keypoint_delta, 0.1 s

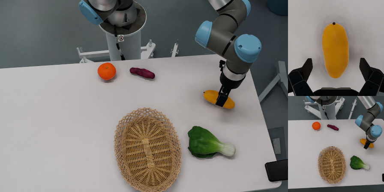R 317 916 484, 0 100 0, 42 0 91, 87. Camera 970, 1 89 46, 100 -2 0

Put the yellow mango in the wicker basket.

R502523498503501494496501507
